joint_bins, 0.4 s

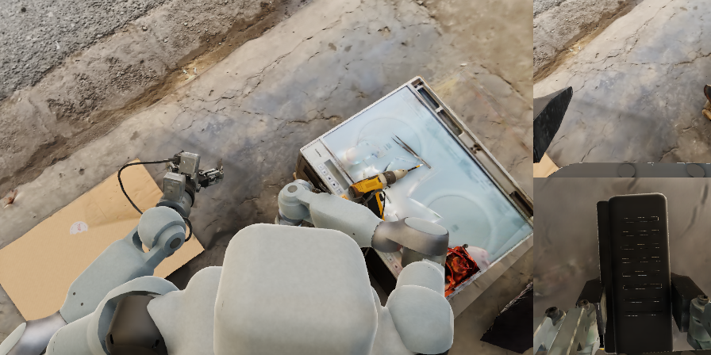R joints -24 71 -57 72 -32 15 -67, 246 -4 29, -32 12 -94, 34 94 0, 41. L joints 88 -41 -23 -136 -57 33 -36, 423 217 383, 81 -11 -57, -13 -99 0, 101. Camera -5 30 1480, 33 1 -94, 8 -100 1

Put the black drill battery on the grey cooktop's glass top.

129 124 129 136 130 125 124 0 149 149 124 134 155 95 159 255
